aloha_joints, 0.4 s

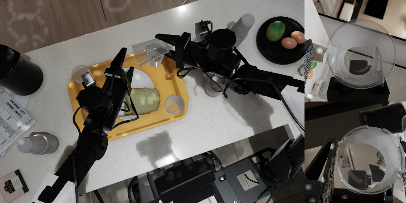R joints 25 96 -70 -27 16 90, 474 -98 263, 73 65 -24, -31 -1 -95, 51. L joints -40 105 -82 -24 2 -88, 466 3 266, 73 -64 -23, 30 0 95, 85. Camera 239 30 865, 16 -7 -99, -40 -92 0
[-0.699, 1.840, -1.427, -0.413, 0.028, -1.539, 0.84, 0.433, 1.673, -1.223, -0.470, 0.276, 1.572, 0.50]

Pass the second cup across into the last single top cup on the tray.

[-0.757, 1.904, -1.518, -0.388, 0.085, -1.539, 0.75, 0.433, 1.673, -1.223, -0.470, 0.276, 1.572, 0.49]
